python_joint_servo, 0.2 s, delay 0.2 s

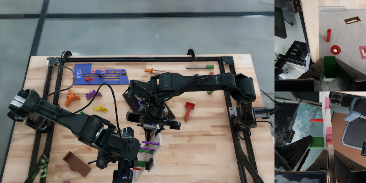R joints -2 115 103 -58 -63 97, -132 -22 258, -88 21 -43, -10 -96 -25, 6. L joints -24 107 103 -53 3 152, -202 25 243, -27 -49 -83, 96 -2 -29, 12. Camera -310 11 1041, 43 1 -90, 0 -100 -1
right.servo_j([-0.042, 1.999, 1.793, -1.014, -1.092, 1.689])
right.gripper.move(0.006)
left.servo_j([-0.423, 1.867, 1.793, -0.918, 0.052, 2.652])
left.gripper.move(0.012)

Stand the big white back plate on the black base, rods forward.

right.servo_j([-0.042, 1.999, 1.791, -1.012, -1.097, 1.689])
right.gripper.move(0.020)
left.servo_j([-0.423, 1.868, 1.793, -0.923, 0.052, 2.652])
left.gripper.move(0.000)
